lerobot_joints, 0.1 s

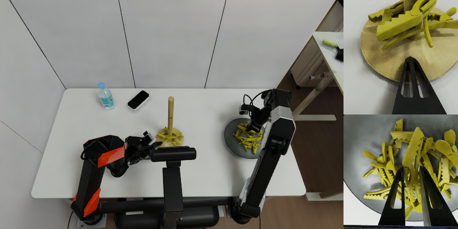R joints -16 119 -109 80 17 -79, 334 -386 77, 0 28 -96, 88 -46 -14, 15. L joints -43 118 -18 -83 -12 8, 285 37 15, 54 -76 -37, -82 -58 -2, 0. Camera -151 5 953, 54 -2 -84, -1 -100 2
{"right_j1.pos": -15.7, "right_j2.pos": 119.4, "right_j3.pos": -109.0, "right_j4.pos": 79.9, "right_j5.pos": 17.2, "right_j6.pos": -79.4, "right_grip.pos": 16, "left_j1.pos": -43.4, "left_j2.pos": 118.1, "left_j3.pos": -17.7, "left_j4.pos": -82.6, "left_j5.pos": -11.8, "left_j6.pos": 7.9, "left_grip.pos": 0}

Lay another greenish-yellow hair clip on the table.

{"right_j1.pos": -9.5, "right_j2.pos": 110.9, "right_j3.pos": -99.5, "right_j4.pos": 71.2, "right_j5.pos": 17.2, "right_j6.pos": -73.0, "right_grip.pos": 0, "left_j1.pos": -43.2, "left_j2.pos": 119.0, "left_j3.pos": -17.3, "left_j4.pos": -79.3, "left_j5.pos": -11.8, "left_j6.pos": 7.8, "left_grip.pos": 0}
